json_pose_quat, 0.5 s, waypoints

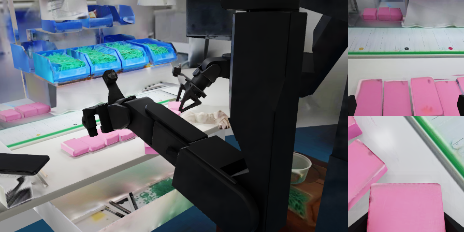R 524 -146 1, 35 52 -78, 83 -56 0, 67. L 439 214 80, 94 -4 -35, -3 -100 2, 99. Camera -278 641 405, 68 -64 -37, -68 -73 1
{"right": {"position": [0.524, -0.146, 0.001], "rotation": [0.157, -0.833, -0.442, -0.295], "gripper": 0.067}, "left": {"position": [0.439, 0.214, 0.080], "rotation": [0.020, 0.821, -0.007, 0.571], "gripper": 0.099}}

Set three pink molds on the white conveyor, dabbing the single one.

{"right": {"position": [0.524, -0.143, 0.027], "rotation": [0.158, -0.832, -0.443, -0.293], "gripper": 0.026}, "left": {"position": [0.439, 0.215, 0.078]}}
